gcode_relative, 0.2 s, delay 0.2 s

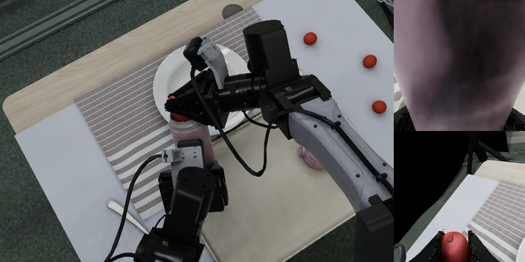R 424 -150 202, 50 78 -38, 59 -63 -50, 22. L 334 -143 86, 57 -51 -65, -50 -84 22, 65. Camera 116 -6 956, 30 -19 -93, -52 -85 0

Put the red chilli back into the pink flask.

T1 G91 G1 X0.3 Y0.2 Z0.3 A0.0 B0.0 C0.0 S18.4
T2 G91 G1 X0.0 Y0.0 Z0.0 A0.0 B0.0 C0.0 S60.6
